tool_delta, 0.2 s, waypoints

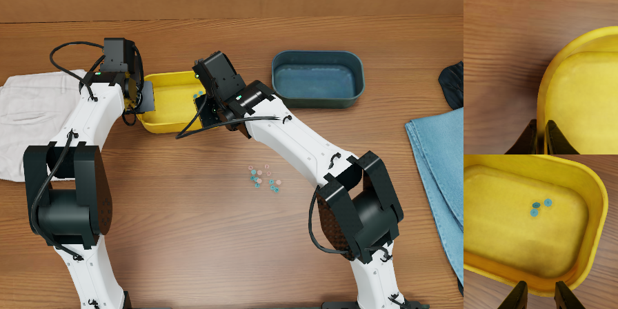R -43 801 414, -27 85 44, 91 9 40, 18. L -225 854 453, -4 93 38, 99 0 10, 4. Camera 905, 0 94 35, 100 0 0

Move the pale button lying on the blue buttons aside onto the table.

R440502448486484528499 L500500500500500500497
